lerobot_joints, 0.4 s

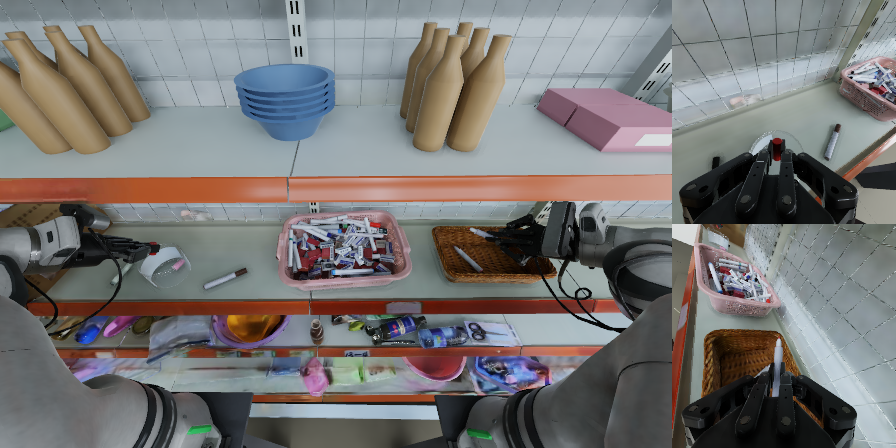R joints 43 -83 -115 -154 -57 152 -98, 420 -419 121, 61 59 -53, 79 -38 48, 14. L joints -36 -67 110 -158 62 158 44, 377 498 119, 61 -35 -71, -46 -89 4, 15. Camera -28 0 622, 70 1 -71, 1 -100 -1
{"right_j1.pos": 42.9, "right_j2.pos": -82.5, "right_j3.pos": -115.0, "right_j4.pos": -153.8, "right_j5.pos": -57.1, "right_j6.pos": 152.4, "right_j7.pos": -98.4, "right_grip.pos": 15, "left_j1.pos": -35.7, "left_j2.pos": -66.7, "left_j3.pos": 109.8, "left_j4.pos": -157.7, "left_j5.pos": 62.4, "left_j6.pos": 158.3, "left_j7.pos": 44.3, "left_grip.pos": 17}

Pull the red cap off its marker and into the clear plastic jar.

{"right_j1.pos": 48.2, "right_j2.pos": -80.6, "right_j3.pos": -115.6, "right_j4.pos": -148.8, "right_j5.pos": -56.8, "right_j6.pos": 151.2, "right_j7.pos": -96.1, "right_grip.pos": 0, "left_j1.pos": -42.6, "left_j2.pos": -65.3, "left_j3.pos": 115.0, "left_j4.pos": -154.8, "left_j5.pos": 69.0, "left_j6.pos": 161.3, "left_j7.pos": 40.2, "left_grip.pos": 0}
